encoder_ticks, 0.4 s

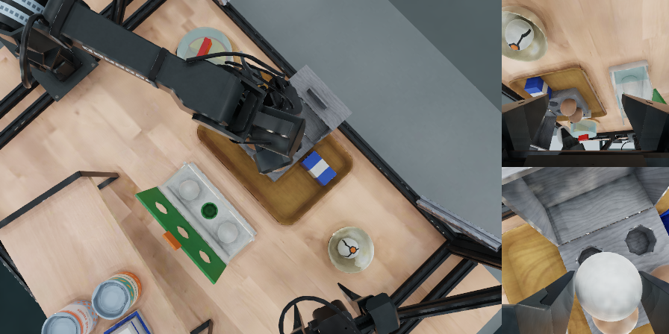R joints 23 123 103 -52 -16 -41, -230 -28 106, -37 17 -91, 40 92 1, 43. L joints -17 47 43 -56 0 0, -66 260 163, -16 -47 -87, 95 -31 0, 79. Camera -113 39 732, -4 -5 -100, -73 69 0
2308,3449,3217,1457,1867,1578,43,1852,2580,2537,1413,2044,2043,79

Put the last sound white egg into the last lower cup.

2282,3345,3089,1549,1998,1935,36,1852,2580,2537,1413,2044,2043,80
